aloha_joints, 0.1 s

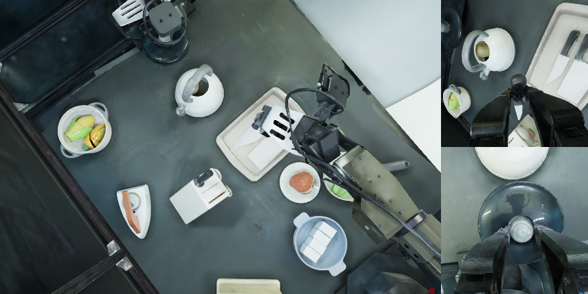R joints -20 -56 65 4 61 -15, 35 -326 107, 4 32 -95, 100 -8 1, 26. L joints -2 4 15 6 31 58, -1 -29 177, 2 -63 -77, -43 69 -58, 11. Camera 148 21 766, -8 -10 -99, -78 62 0
[-0.040, 0.065, 0.264, 0.102, 0.548, 1.005, 0.19, -0.344, -0.978, 1.141, 0.077, 1.072, -0.267, 0.44]

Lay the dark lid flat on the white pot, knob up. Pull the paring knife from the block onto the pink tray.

[-0.105, 0.224, 0.070, 0.176, 0.809, 1.076, 0.00, -0.758, -0.840, 1.049, 0.188, 1.070, -0.592, 0.00]
